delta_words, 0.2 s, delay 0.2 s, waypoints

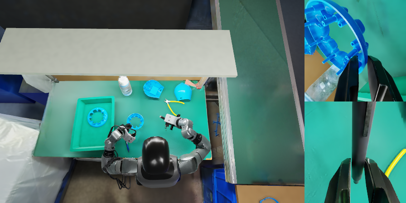R 97 1033 237, -54 79 29, 34 -11 93, 14. L -161 1044 207, 26 83 49, -67 52 -53, 11. Camera 1143, -1 94 34, 100 1 0

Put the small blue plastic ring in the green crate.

R right 87 down 35 near 5 tipnear 10 ccw 8 tipright 31 close 14 L left 98 up 61 near 35 tipnear 5 ccw 2 tipleft 6 close 11
